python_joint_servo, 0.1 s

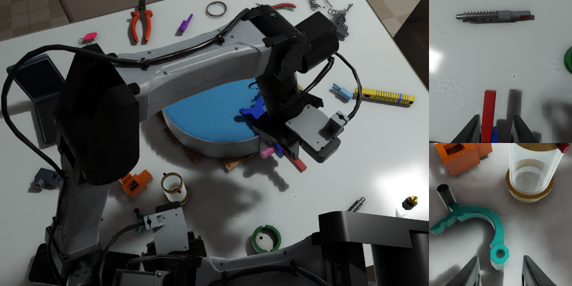R joints 95 121 74 -22 41 64, 70 150 37, 63 34 -70, 41 -91 -7, 33. L joints -49 120 104 -69 24 82, 228 -63 130, -25 -33 -91, -75 66 -3, 24. Camera -88 -1 737, 46 12 -88, 13 -99 -7
right.servo_j([1.664, 2.107, 1.298, -0.381, 0.719, 1.126])
right.gripper.move(0.033)
left.servo_j([-0.851, 2.088, 1.822, -1.213, 0.422, 1.432])
left.gripper.move(0.024)

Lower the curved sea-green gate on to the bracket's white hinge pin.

right.servo_j([1.648, 2.127, 1.299, -0.350, 0.701, 1.102])
right.gripper.move(0.034)
left.gripper.move(0.025)
